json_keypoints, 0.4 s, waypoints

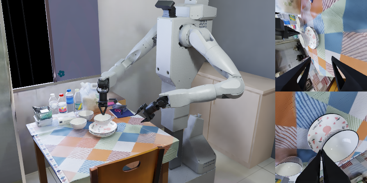R 613 -53 125, 11 17 -98, 48 85 21, 4. L 468 192 152, 46 -58 -67, -42 52 -74, 59. Base. Camera 1305 1521 911, -50 -80 -34, -85 53 0
{"right": {"points": [599.0, -73.8, 242.0, 607.0, -63.5, 122.1, 618.5, -43.1, 127.0]}, "left": {"points": [412.1, 261.2, 233.1, 451.0, 212.8, 123.0, 484.6, 171.4, 181.6]}, "base": [0.0, 0.0, 0.000]}

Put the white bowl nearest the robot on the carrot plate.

{"right": {"points": [596.5, -74.5, 227.2, 611.5, -61.1, 108.5, 620.8, -44.0, 113.3]}, "left": {"points": [412.1, 261.1, 233.0, 450.8, 213.0, 122.7, 484.7, 171.2, 181.7]}}
